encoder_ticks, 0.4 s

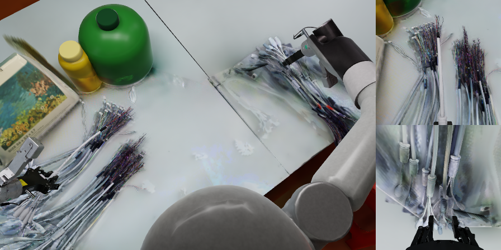R joints 94 77 -125 -51 -107 -39 -35, 395 -670 84, 30 -4 -95, 0 100 -5, 31. L joints -94 53 112 -75 -49 21 -54, 497 230 144, 13 -46 -88, -96 -27 0, 15. Camera 108 2 1091, 28 -20 -94, -59 -81 0
3116,2927,622,1470,830,1609,1648,31,978,2648,3326,1192,1494,2283,1431,15

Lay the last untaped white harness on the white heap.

3116,2927,622,1470,830,1609,1648,32,1027,2582,3355,1335,1535,2196,1394,0
